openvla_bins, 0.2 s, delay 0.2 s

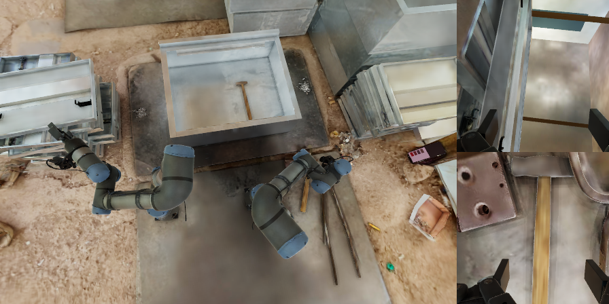R 518 163 1287, -5 30 95, 97 24 -2, 76. L -747 -105 945, -73 -64 23, -6 -28 -96, 88. Camera 1374, 5 -31 -95

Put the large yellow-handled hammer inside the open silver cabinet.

127 133 150 128 128 129 127 128 128 128 128 128 128 255
